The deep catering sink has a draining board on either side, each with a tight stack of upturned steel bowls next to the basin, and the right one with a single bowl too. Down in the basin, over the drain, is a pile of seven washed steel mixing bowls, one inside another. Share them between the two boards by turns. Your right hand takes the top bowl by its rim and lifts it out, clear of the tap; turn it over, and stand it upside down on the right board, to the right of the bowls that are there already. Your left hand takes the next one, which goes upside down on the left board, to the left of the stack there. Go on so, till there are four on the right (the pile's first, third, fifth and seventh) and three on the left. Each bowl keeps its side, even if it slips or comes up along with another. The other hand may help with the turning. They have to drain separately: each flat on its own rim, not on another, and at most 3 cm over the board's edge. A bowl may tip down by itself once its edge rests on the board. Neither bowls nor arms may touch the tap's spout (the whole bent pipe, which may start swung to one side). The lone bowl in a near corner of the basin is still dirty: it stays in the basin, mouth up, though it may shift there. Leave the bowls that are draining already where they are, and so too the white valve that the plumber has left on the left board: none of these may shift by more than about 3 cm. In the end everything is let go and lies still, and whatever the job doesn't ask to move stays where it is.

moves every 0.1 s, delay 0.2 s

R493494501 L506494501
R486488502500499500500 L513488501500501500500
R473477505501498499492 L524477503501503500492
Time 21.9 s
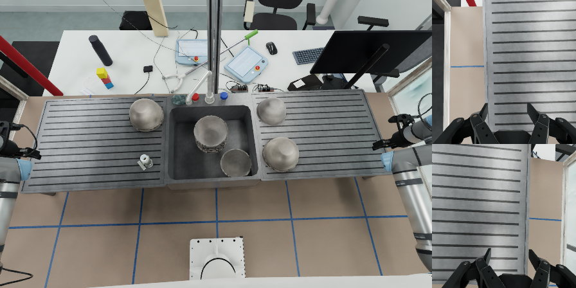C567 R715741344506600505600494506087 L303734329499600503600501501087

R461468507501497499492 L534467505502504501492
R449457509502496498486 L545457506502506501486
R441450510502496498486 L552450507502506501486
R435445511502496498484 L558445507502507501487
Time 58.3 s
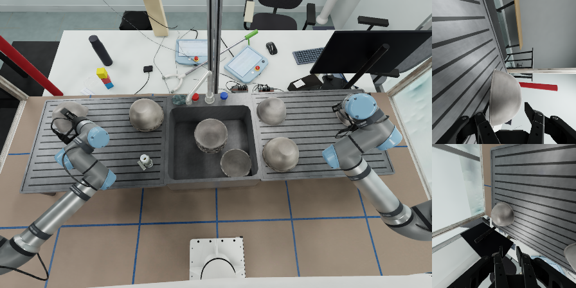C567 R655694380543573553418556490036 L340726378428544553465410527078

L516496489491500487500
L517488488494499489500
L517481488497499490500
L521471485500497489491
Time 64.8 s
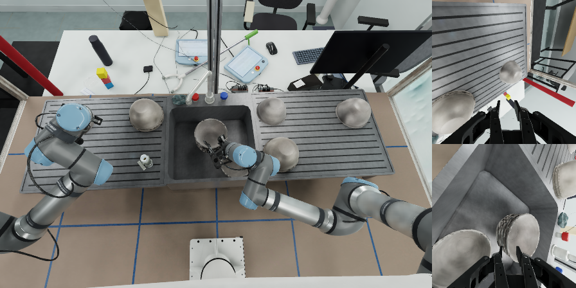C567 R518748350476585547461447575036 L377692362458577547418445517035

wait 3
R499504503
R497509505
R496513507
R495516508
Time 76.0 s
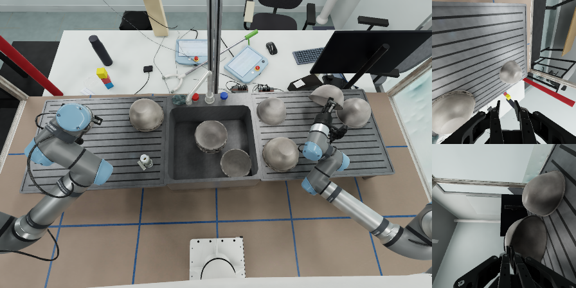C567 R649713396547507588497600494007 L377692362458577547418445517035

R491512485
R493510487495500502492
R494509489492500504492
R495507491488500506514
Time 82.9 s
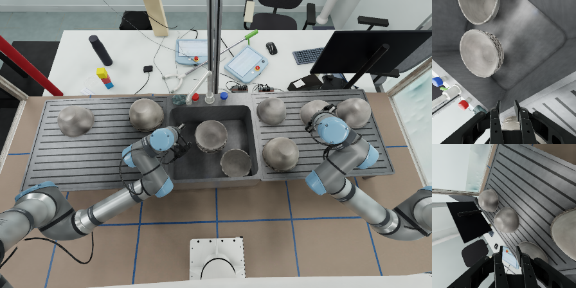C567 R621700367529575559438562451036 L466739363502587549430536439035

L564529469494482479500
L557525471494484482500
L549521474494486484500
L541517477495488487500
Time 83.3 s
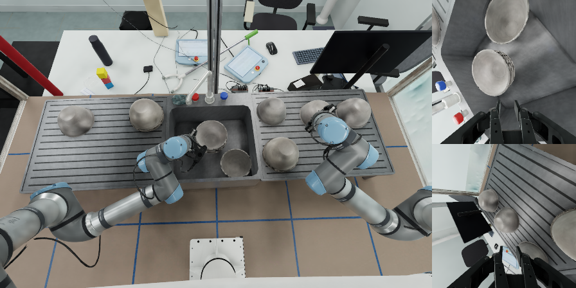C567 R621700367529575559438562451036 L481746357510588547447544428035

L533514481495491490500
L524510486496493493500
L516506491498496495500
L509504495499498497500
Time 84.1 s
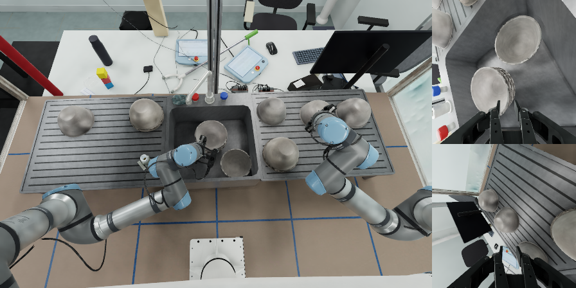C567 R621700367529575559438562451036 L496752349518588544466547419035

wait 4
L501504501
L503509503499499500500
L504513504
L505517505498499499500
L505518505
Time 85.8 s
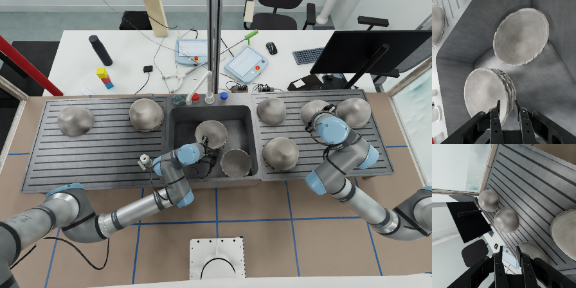C567 R621700367529575559438562451036 L499761352518589542467546417027

L500500501500500500493
L499490499500500500493
L499480498500500500493
L499464490
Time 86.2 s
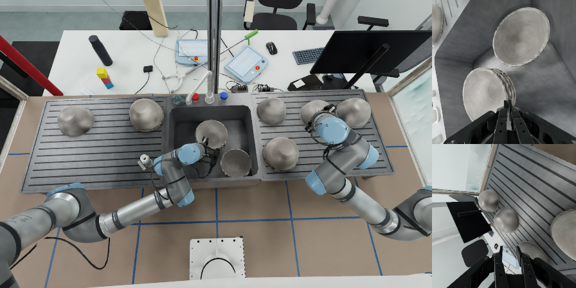C567 R621700367529575559438562451036 L499761352518589542467546417007

L498449484
L495438473
L491430464
L480428458500499503493
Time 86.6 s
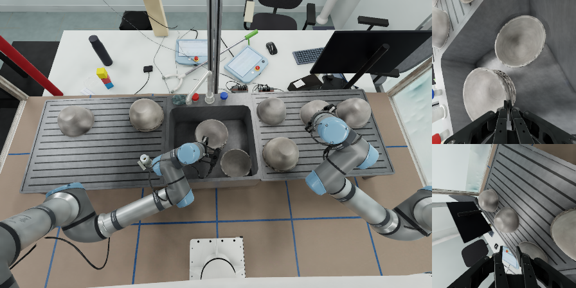C567 R621700367529575559438562451036 L500754350518589542467545417007

L471428455500498507493
L460431455500497511493
L466449465500498510493
L459451466500497511493
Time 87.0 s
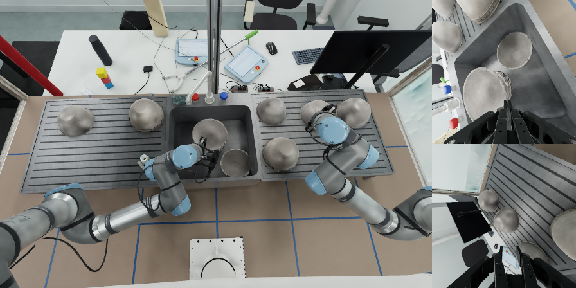C567 R621700367529575559438562451036 L496737340516589542467545417007

L454451468500497512493
L446447468500497514493
L439442472500497515493
L435439476500496516493
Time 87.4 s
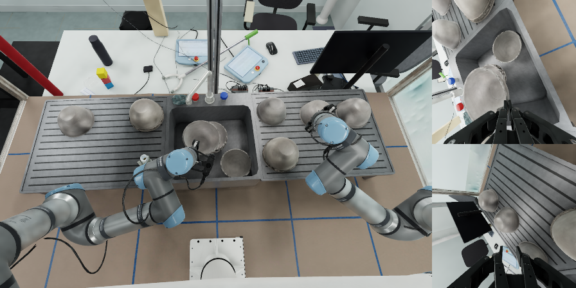C567 R621700367529575559438562451036 L488726333508590542465542416007

L448452484500497512493
L448450490500497513493
L447447495500497513493
L442441498500497514493
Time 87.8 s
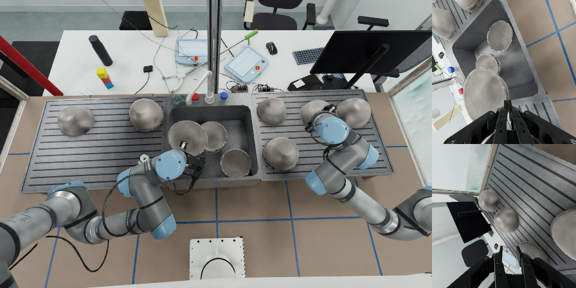C567 R621700367529575559438562451036 L474713326495591542462537415007

L437435500500496515493
L451449500500497512493
L449448500500497512493
L447446500500497513493
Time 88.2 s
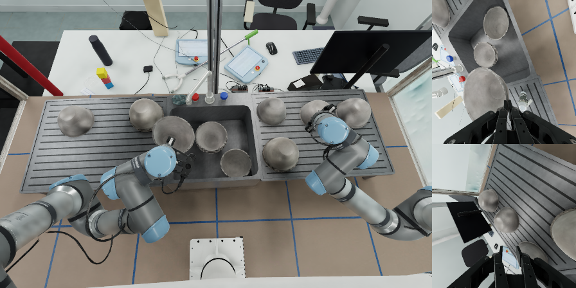C567 R621700367529575559438562451036 L462700325484590541461532414007

L441441500500497514493
L436437500500496515493
L433434500500496516493
L448449500500497512493
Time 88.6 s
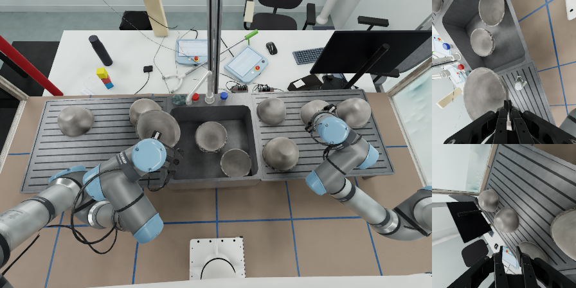C567 R621700367529575559438562451036 L447686325472587540459527413007

L447449500500497513493
L447449501500497513493
L442446501500496514493
L444448501500497513493
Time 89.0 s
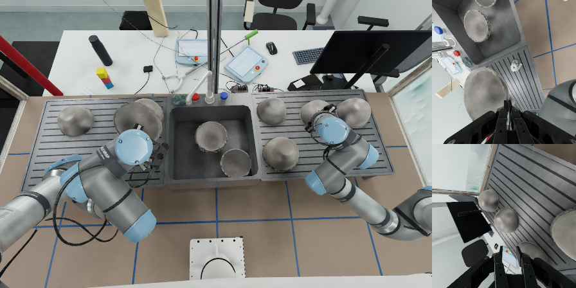C567 R621700367529575559438562451036 L434672325461583539459522412007

L448452501501497512493
L462465500501498508493
L475477500501498505493
L485487500500499503493
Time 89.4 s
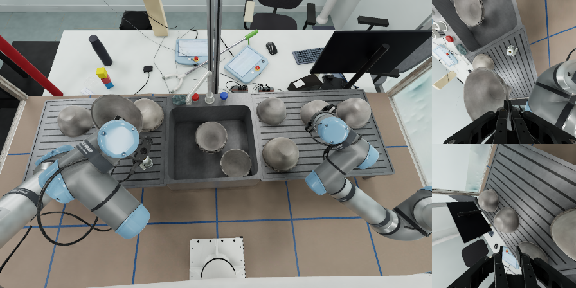C567 R621700367529575559438562451036 L421660325451579538459517410007

L492493500
L496496500
L497498500
hold
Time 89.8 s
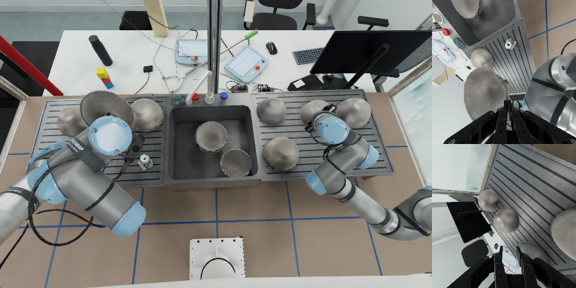C567 R621700367529575559438562451036 L416656325448577537459516410007

hold
hold
hold
hold
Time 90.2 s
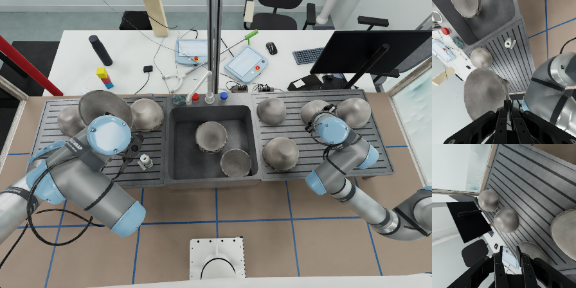C567 R621700367529575559438562451036 L416655325448577537459516410007

L498503501500500501493
L491510505498502505493
L479521511495504512493
L464535518491507519493
L448548523486509527493
L432560526481512535493
L417570526476514541493
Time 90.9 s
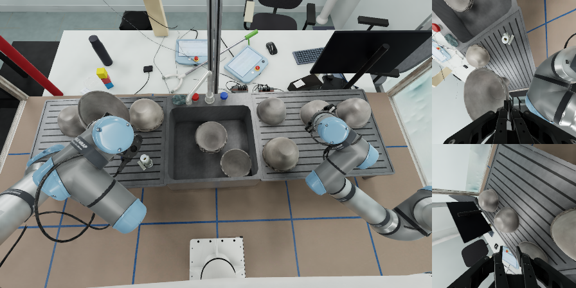C567 R621700367529575559438562451036 L411659327443574536456509411007

L404576523472516547493
L393579518467518551493
L415561512474514540493
L410559506471515542493
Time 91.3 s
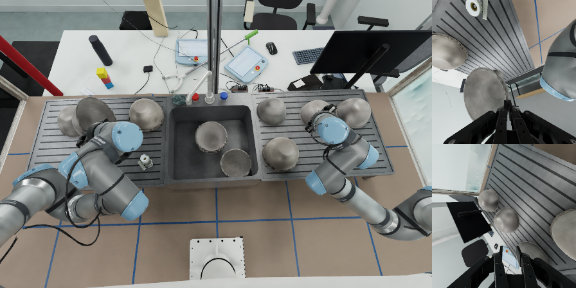C567 R621700367529575559438562451036 L392675333425558531449478417007

L405557500468515543493
L395557495463516548493
L389555490460517551493
L389548485458517551493
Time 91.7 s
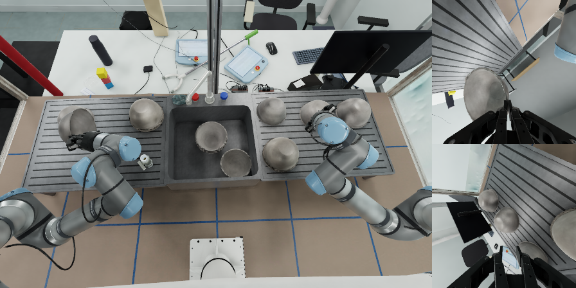C567 R621700367529575559438562451036 L369690335411536529454440434007

L395540481460515549493
L405531479462513546493
L418522479467511540493
L434515482473509533493
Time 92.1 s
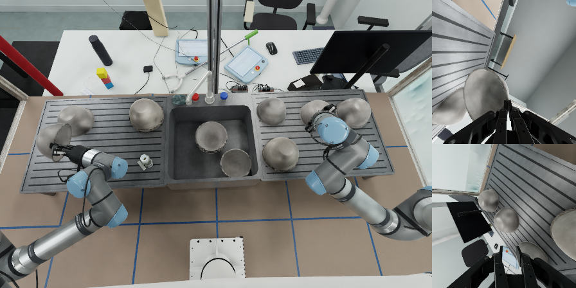C567 R621700367529575559438562451036 L346702332406512533475411462007

L452509486480507524493
L470505491487505516493
L483503494493503509493
L492502497496502505493
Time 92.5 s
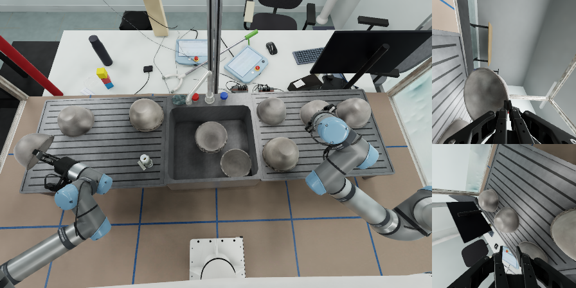C567 R621700367529575559438562451036 L327707327409492541503401488007

L496502499498501502493
L498501499
L499501500
hold
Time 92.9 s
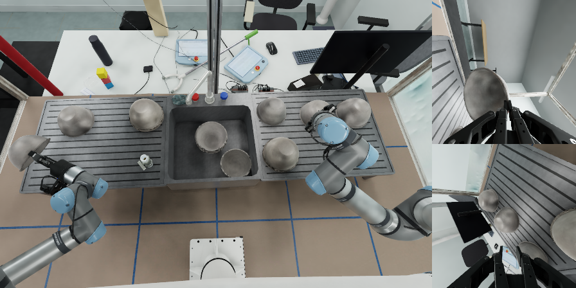C567 R621700367529575559438562451036 L323707326411488544510401494007

hold
hold
hold
L501505500
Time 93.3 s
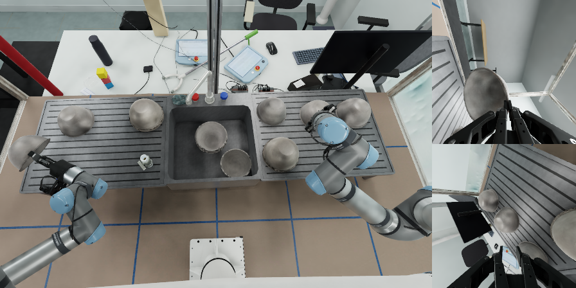C567 R621700367529575559438562451036 L323707326411488544511401495007

L502509499
L503514499
L503517499499500499493
L504519499
L504519499
L506518498499500498493
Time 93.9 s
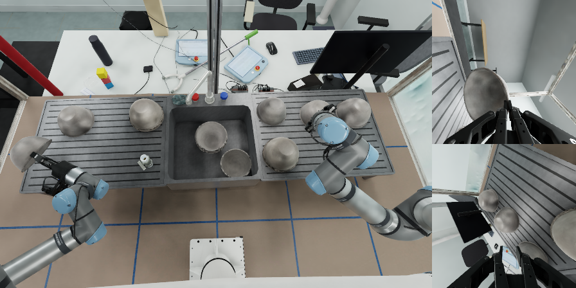C567 R621700367529575559438562451036 L323710326411488544511401495007

L508517496
L510515495499499497493
L512513494
L512510494498499495493
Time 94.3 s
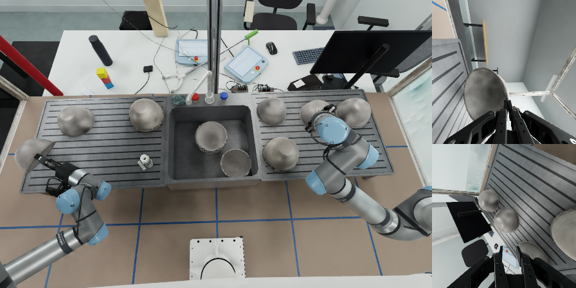C567 R621700367529575559438562451036 L324715325411490544510401496007

L511508495496500492493
L510505495495500488514
L510504496493500486509
L509504496492500483526
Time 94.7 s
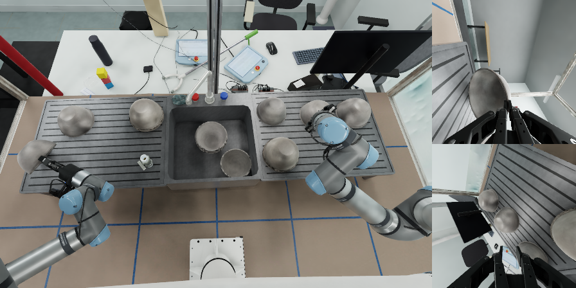C567 R621700367529575559438562451036 L327717324410494544506400498007

L508505496490500481526
L507507497489500478532
L506509498488500476533
L505511498488500475535
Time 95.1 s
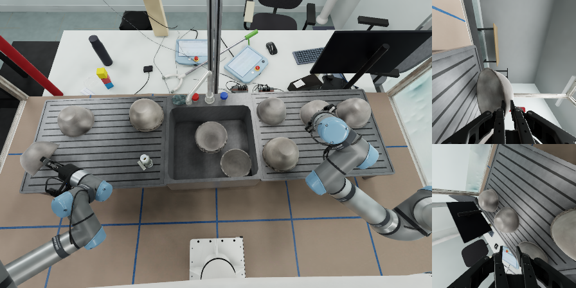C567 R621700367529575559438562451036 L329719323411508544493400504023

L505513498488500475532
L506515498489500478531
L508517497491500481528
L510517496492500483515
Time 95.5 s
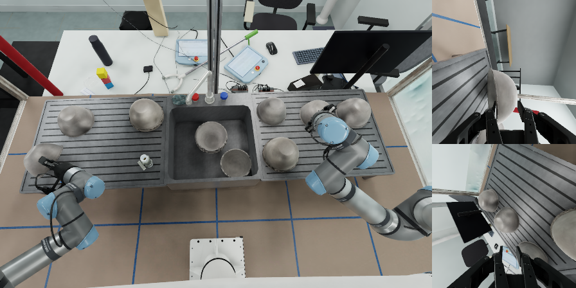C567 R621700367529575559438562451036 L330722322414530542473405514057

L511518496493500485514
L514514494493500485500
L516511493493500485500
L517504492493500485500
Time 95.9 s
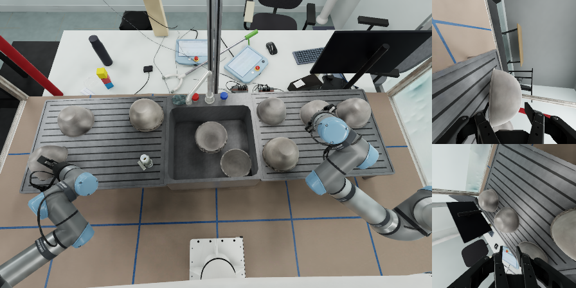C567 R621700367529575559438562451036 L331726321419544539461410520078

L517497492493500486500
L518489490496498488500
L518483489499496490500
L523473487502491491493
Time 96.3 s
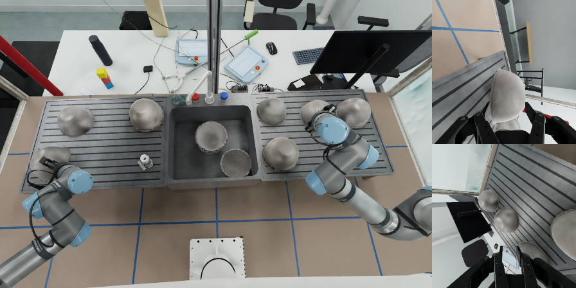C567 R621700367529575559438562451036 L335728320425556536450417525080

L528466487504488492493
L537454490507483491485
L544446493508480490485
L550439497509477489483
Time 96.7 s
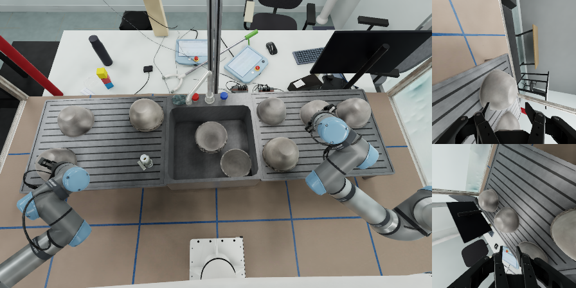C567 R621700367529575559438562451036 L340723317429563531441422522076

L553435499510476488483
L556434503510475488483
L557434507511475488483
L557436512511475488484
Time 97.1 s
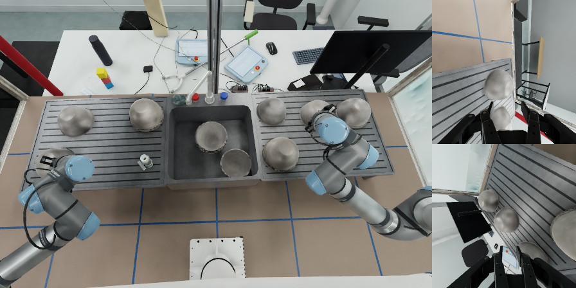C567 R621700367529575559438562451036 L352709316429567523433426505060

L556438516510475488485
L550446519509477489487
L544452520508480490488
L532466516506486493494
